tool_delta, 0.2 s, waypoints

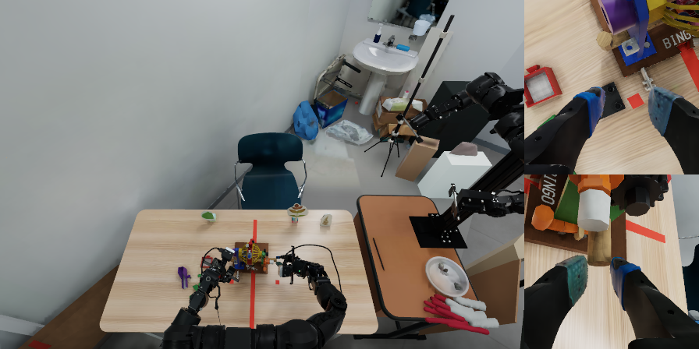R 62 1171 426, -75 49 44, 3 -64 77, 15. L -158 1127 384, 18 83 52, 89 9 -44, 33. Camera 1273, -1 78 62, 100 1 0

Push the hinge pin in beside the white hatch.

R500500500500500500485 L467454512492478519501
